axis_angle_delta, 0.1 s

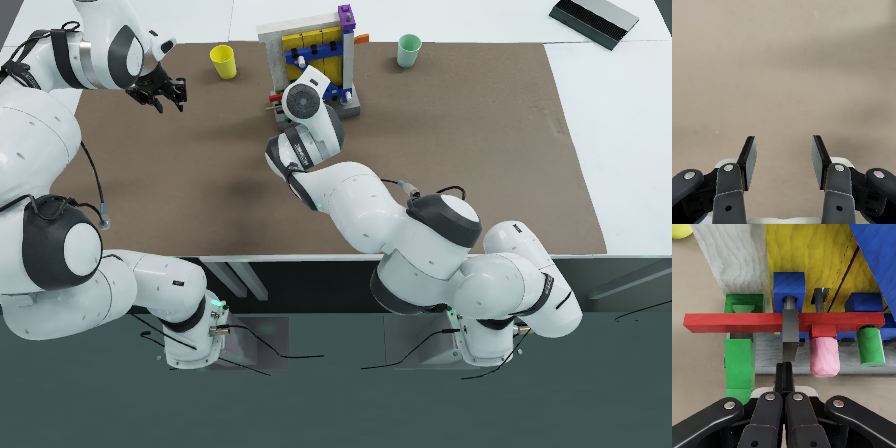R 536 108 141, 63 13 -76, 22 -98 2, 1. L 451 425 235, 9 1 -100, 8 -100 0, 49. Camera -226 3 1034, 40 0 -92, -1 -100 0

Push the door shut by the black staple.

right position: -4.8 -1.4 1.6; rotation: 0.71 0.59 0.38 1.5; gripper: 4.0
left position: 0.0 0.0 0.0; gripper: 6.3
